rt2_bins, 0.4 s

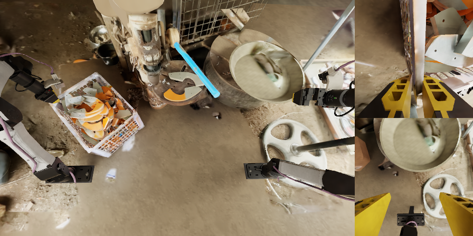R 275 -546 450, 47 0 -88, -2 -100 -1, 94. L 375 613 222, -13 -25 -96, -72 -65 27, 15. Camera 8 13 927, 35 -6 -93, -2 -100 6

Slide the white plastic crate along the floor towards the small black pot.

0 128 128 128 128 128 128 0 128 134 129 128 127 131 255
